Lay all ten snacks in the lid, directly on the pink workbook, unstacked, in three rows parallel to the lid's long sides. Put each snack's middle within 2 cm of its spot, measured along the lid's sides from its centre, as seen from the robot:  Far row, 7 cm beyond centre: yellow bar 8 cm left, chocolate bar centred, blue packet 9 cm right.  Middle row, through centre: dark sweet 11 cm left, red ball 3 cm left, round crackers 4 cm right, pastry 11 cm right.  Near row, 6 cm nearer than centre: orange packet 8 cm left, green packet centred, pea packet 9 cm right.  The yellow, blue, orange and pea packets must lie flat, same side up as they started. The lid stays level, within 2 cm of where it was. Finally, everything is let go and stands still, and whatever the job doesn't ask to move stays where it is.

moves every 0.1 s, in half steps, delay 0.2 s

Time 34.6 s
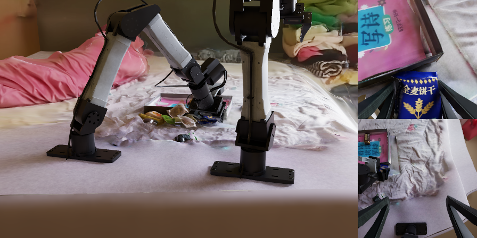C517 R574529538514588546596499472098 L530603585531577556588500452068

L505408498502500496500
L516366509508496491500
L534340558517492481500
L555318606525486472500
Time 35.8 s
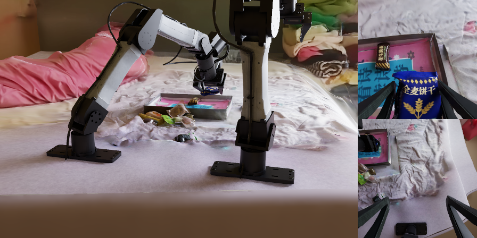C517 R574529538514588546596499472098 L534586621522579557595497468068

L524510582523494488500
L516516555519496497500
L513490536518496499500
L513460531521498496500
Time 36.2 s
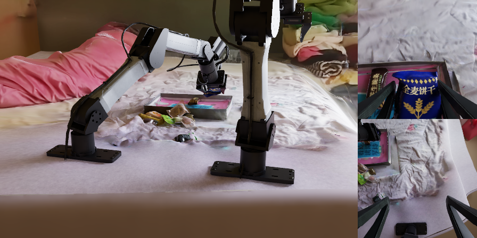C517 R574529538514588546596499472098 L537592637523575562596493472068

L513442531522498494500
L512442527520498493500
L511444526519498495500
L511444524519498495500
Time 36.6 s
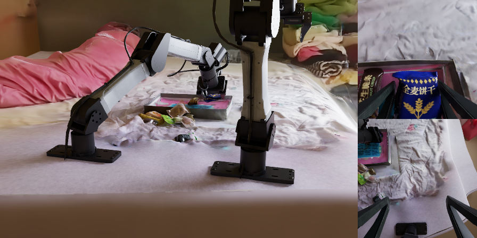C517 R574529538514588546596499472098 L537596638522575562596494473068

L511444524519498495500
L511444524518500494500
L513444525518500494500
L513444525518500494500
L513444525518500494500
L510450522518500494500
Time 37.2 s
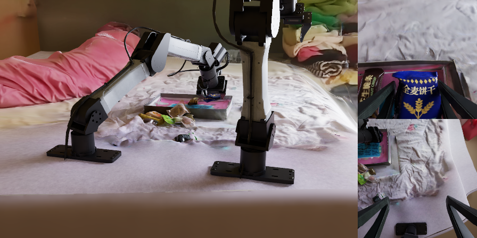C517 R574529538514588546596499472098 L537596639522575563596494473068

L510452522517500496500
L510454522517500496500
L508454521517500496500
L508454521515500495500
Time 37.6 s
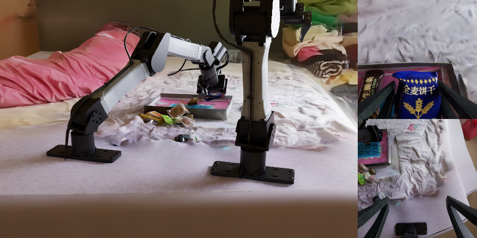C517 R574529538514588546596499472098 L537595639523574563596494473068

L509454519515500495500
L509454519515500495500
L508454521515500495500
L508454521515500495500
L509454519515500495500
L508454521517500496500
L508454521515500495500
L500500500500500500500
hold
L503496503
L507484509506500496500
L505488509505500498500
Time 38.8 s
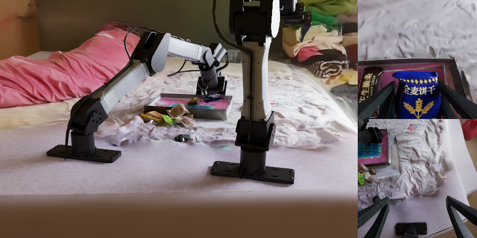C517 R574529538514588546596499472098 L537597638522576561596494473068

L501496503503500499500
L499498502502500501500
L502494505
L506480511506498496500
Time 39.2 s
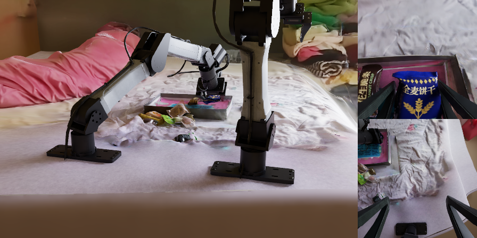C517 R574529538514588546596499472098 L536599637521578559596495472068

L507478514509498495500
L508476517509498495500
L508476517509500495500
L508476517509500495500
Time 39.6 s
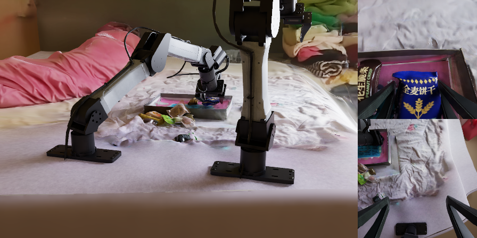C517 R574529538514588546596499472098 L535600636520579558596495472068

L510474517510500496500
L510474517510498496500
L510474517510498496500
L510474517510498496500
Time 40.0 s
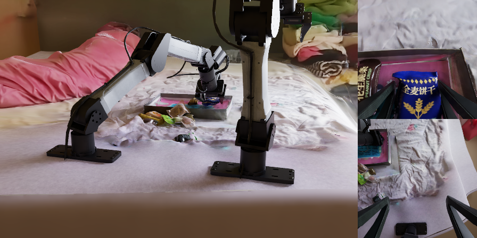C517 R574529538514588546596499472098 L535600635521579557596495472068

L509474519511498494500
L509474519511500494500
L509474519510498496500
L506476516510498496500
L506476516510500496500
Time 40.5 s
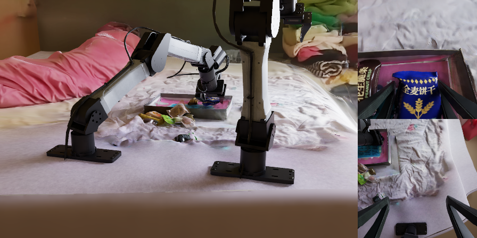C517 R574529538514588546596499472098 L535600636521579558596495472068

L507462518512498497500
L507448520514498497500
L514452528518498494500
L521458537523498492500
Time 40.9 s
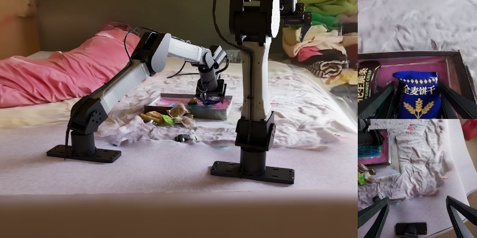C517 R574529538514588546596499472098 L536600636521579558596495472068

L521480537522498494500
L518500534520498498500
L513498525515498500500
L511484520513500499500
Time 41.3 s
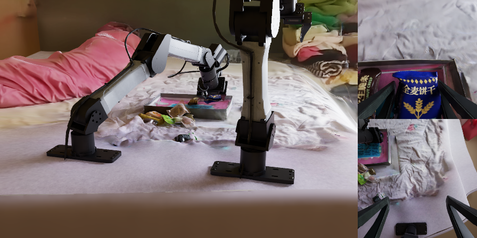C517 R574529538514588546596499472098 L537599639523575562596493473068

L510474517513500499500
L511476515513500499500
L511476515513500499500
L509476515512500498500
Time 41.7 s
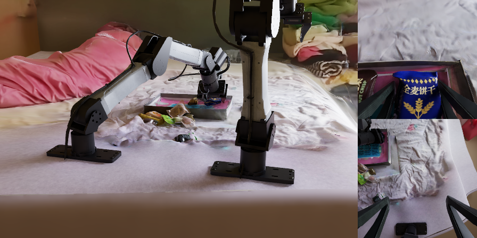C517 R574529538514588546596499472098 L538600640522574563596494474068

L510478513511502500500
L510476513512502498500
L510476513512502498500
L510478513511500500500
L509480510511500500500
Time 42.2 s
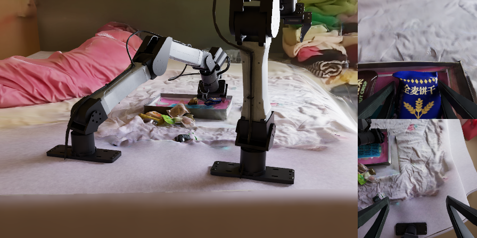C517 R574529538514588546596499472098 L538600640522574564596494474068

L508478512511500500500
L509478510511502500500
L508476512511502500500
L509478510511502500500
L509478510511500500500
L515478515512500497500
L522478520516500494500
L522478520516500494515
L518478514514500497515
L514478513512500498509
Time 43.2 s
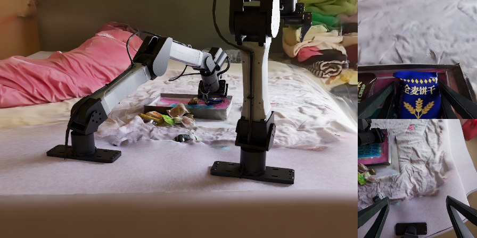C517 R574529538514588546596499472098 L538600641523573565596493473071

L512478512512500498500
L514478513512500498500
L515478511512500498500
L512452512512500497500
L510426513516500494500
L503392497510508496500
L499358482507516499500
L487354438502528501500
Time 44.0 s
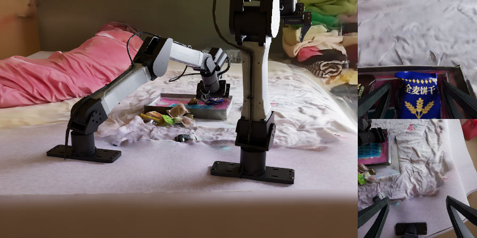C517 R574529538514588546596499472098 L538600641522572565596494474082

L481356407502538496500
L473382380499544497495
L476412368498550499495
L479438361497552503494
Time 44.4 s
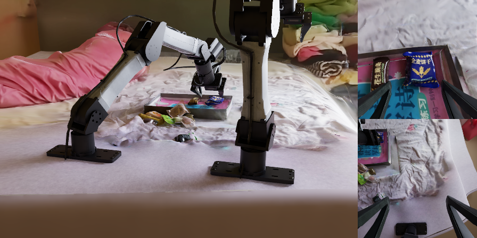C517 R574529538514588546596499472098 L532591629525579556593496464081

L480452359496552505500
L486450355497554503500
L487446351499556502500
L484448350498556504495
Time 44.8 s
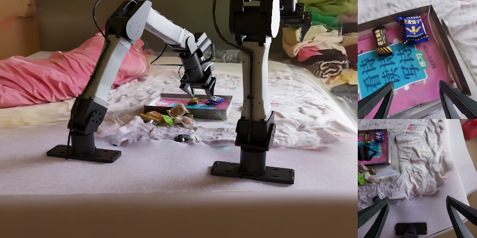C517 R574529538514588546596499472098 L522588607530586541584497446075

L481452351500556504495
L480458352499554506500
L478462354501554507500
L481462351502556505500
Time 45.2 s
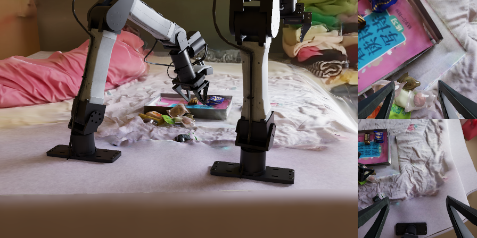C517 R574529538514588546596499472098 L515586581532591526568496427071

L482462347501556503500
L483466345501556503500
L482470347500556500500
L485502376502548501500
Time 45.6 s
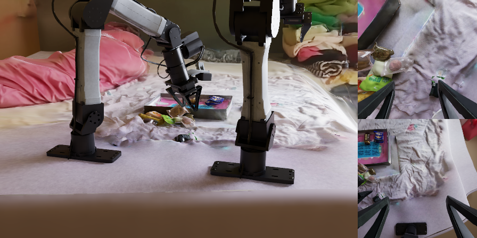C517 R574529538514588546596499472098 L508585556529595512548497412071

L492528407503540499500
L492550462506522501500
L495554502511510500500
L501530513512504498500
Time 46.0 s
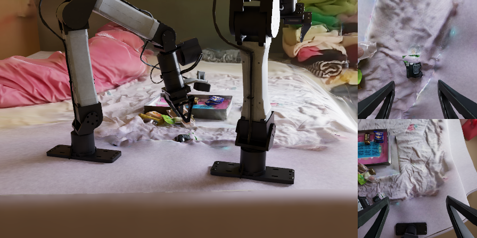C517 R574529538514588546596499472098 L504589536525597503527496404071

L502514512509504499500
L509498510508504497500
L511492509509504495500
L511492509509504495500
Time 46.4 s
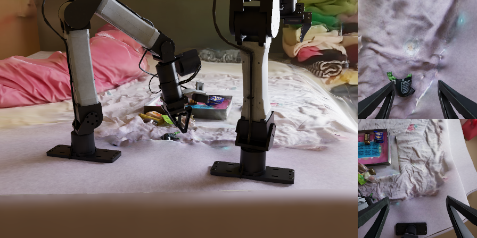C517 R574529538514588546596499472098 L502595535523597503526497403071

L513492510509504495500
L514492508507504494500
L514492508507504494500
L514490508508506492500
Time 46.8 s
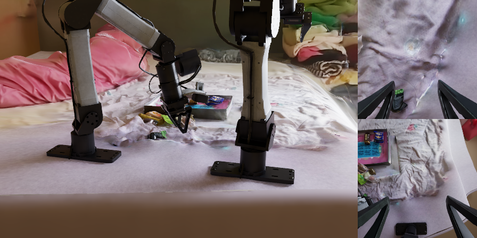C517 R574529538514588546596499472098 L502595536523597503526497403071

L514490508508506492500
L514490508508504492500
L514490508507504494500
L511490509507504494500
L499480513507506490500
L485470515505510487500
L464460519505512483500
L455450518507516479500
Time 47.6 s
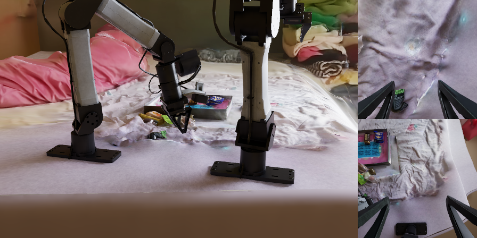C517 R574529538514588546596499472098 L501595536523597504526498403071

L451462518506518481500
L453476519507522483500
L451506523508520497500
L452526525510518507500
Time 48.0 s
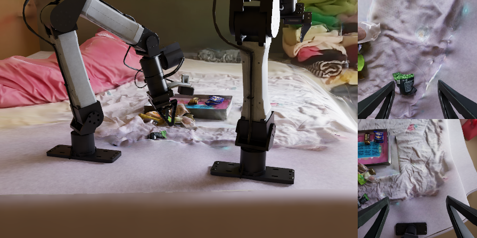C517 R574529538514588546596499472098 L491591540528596504525496403071

L472520519508514506500
L490508513508512501500
L502498510510510498500
L505496509508506497500
